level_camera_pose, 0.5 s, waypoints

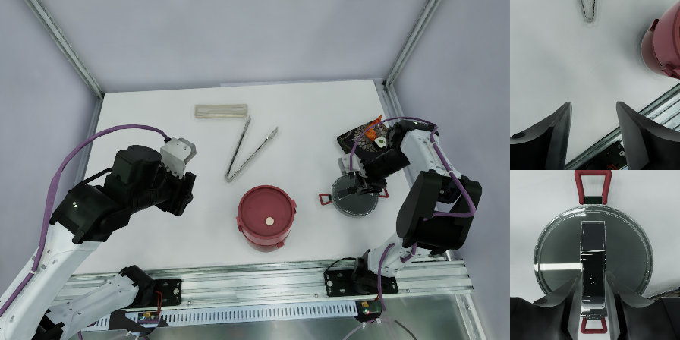R 302 788 354, -53 84 -11, -13 6 99, 24. L -181 626 277, 37 72 58, 84 1 -55, 49. Camera 876, -1 88 47, 100 1 0
R575697339447584489487506599024 L455657319537572558584501445049

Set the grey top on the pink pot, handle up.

R561656332445581522523490597000 L455657319537572558584501446050
